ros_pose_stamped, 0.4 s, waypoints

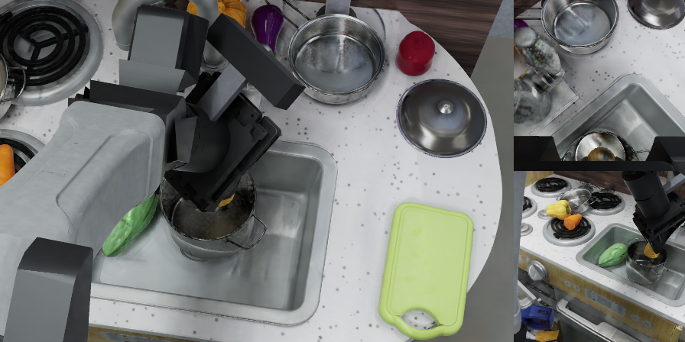R 410 -58 19, 41 -35 -84, -65 -76 0, 28. Camera 64 -148 770, 43 6 -90, 14 -99 0
pose: {position: {x: 0.4103, y: -0.0582, z: 0.0195}, orientation: {x: 0.899, y: -0.335, z: 0.266, w: 0.098}}
gripper: {position: 0.0282}

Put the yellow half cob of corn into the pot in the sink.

pose: {position: {x: 0.4089, y: -0.0572, z: -0.0155}, orientation: {x: 0.903, y: -0.331, z: 0.257, w: 0.099}}
gripper: {position: 0.0223}
